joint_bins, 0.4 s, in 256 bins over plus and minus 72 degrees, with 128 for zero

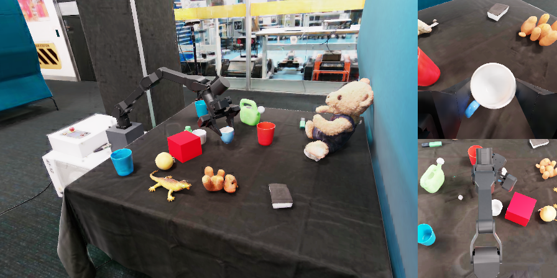R joints 1 145 131 -35 24 27, 638 -59 91, 61 -39 -69, -57 -82 -3, 56. Camera 1005 -913 536, -42 79 -46, 90 44 -7

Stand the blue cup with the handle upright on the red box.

128 127 128 128 127 128 152
